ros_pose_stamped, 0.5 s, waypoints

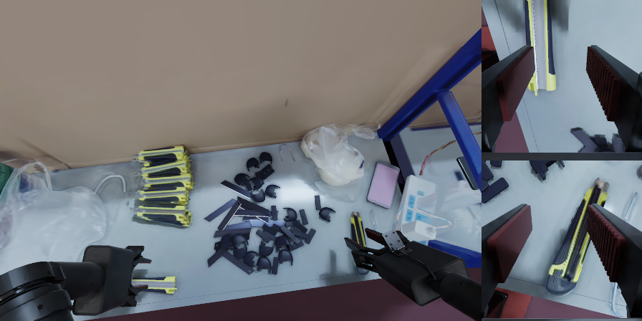R 483 -259 79, 37 12 -92, 36 -93 2, 47. L 415 244 74, 0 1 -100, 100 -3 0, 45. Camera 435 17 723, 36 0 -93, -2 -100 -1
right_pose: {position: {x: 0.4830, y: -0.2589, z: 0.0790}, orientation: {x: -0.963, y: -0.181, z: -0.198, w: 0.027}}
right_gripper: {position: 0.0471}
left_pose: {position: {x: 0.4151, y: 0.2441, z: 0.0742}, orientation: {x: -0.717, y: -0.697, z: 0.000, w: 0.003}}
left_gripper: {position: 0.0451}

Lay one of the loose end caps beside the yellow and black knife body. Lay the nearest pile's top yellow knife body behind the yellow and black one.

right_pose: {position: {x: 0.5727, y: -0.1555, z: 0.0939}, orientation: {x: -0.854, y: -0.488, z: -0.157, w: 0.085}}
right_gripper: {position: 0.0533}
left_pose: {position: {x: 0.5331, y: 0.2247, z: 0.1029}, orientation: {x: -0.714, y: -0.701, z: 0.000, w: 0.003}}
left_gripper: {position: 0.0458}
